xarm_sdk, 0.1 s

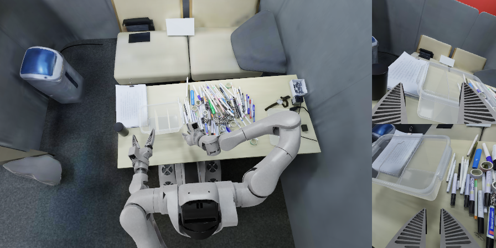R 363 24 126, 43 34 -84, 39 -91 -18, 30. L 354 272 207, 93 3 -37, 15 -94 31, 119. Camera 33 34 1272, 32 -1 -95, -6 -100 -1
right.set_servo_cartesian([363.1, 24.0, 126.1, -168.1, -31.4, 16.8])
right.set_gripper_position(213)
left.set_servo_cartesian([353.8, 271.8, 207.3, 139.7, -61.4, 45.9])
left.set_gripper_position(844)

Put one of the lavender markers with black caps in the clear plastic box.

right.set_servo_cartesian([393.8, -28.1, 89.2, -179.1, -38.5, 14.5])
left.set_gripper_position(843)
